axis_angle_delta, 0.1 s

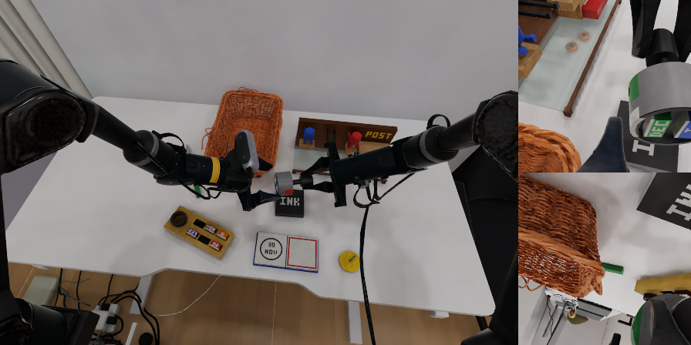R 358 -114 125, 8 76 -65, -91 -21 -36, 26. L 336 -27 145, 29 -80 -52, -95 -28 -10, 72. Camera -1 -35 681, 55 6 -83, 10 -99 0

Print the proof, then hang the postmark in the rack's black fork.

right position: -0.1 -4.5 0.1; rotation: 0.02 0.18 -0.98 7.3; gripper: 1.3
left position: -4.0 4.4 1.6; rotation: 0.57 0.53 0.63 14.5; gripper: 7.3
